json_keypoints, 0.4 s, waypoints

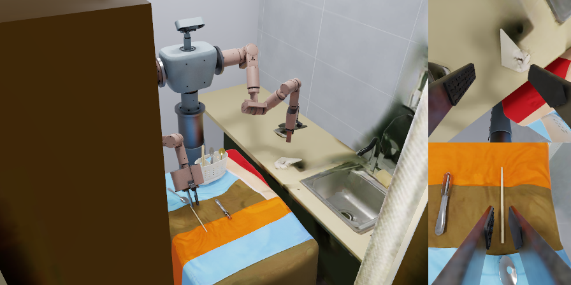R 580 -256 58, 57 -1 -82, -2 -100 0, 21. L 432 419 155, 3 0 -100, 68 -73 2, 82. Camera 1804 -805 1334, -73 39 -56, 47 88 0
{"right": {"points": [511.9, -254.1, 156.9, 580.7, -235.2, 58.3, 579.7, -276.2, 58.3]}, "left": {"points": [428.9, 418.6, 275.0, 466.5, 381.5, 155.9, 397.6, 456.3, 154.2]}}

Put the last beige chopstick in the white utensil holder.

{"right": {"points": [515.8, -260.5, 117.0, 585.2, -241.4, 18.8, 584.0, -282.3, 18.5]}, "left": {"points": [428.8, 418.6, 274.9, 466.2, 381.4, 155.7, 397.3, 456.1, 154.1]}}
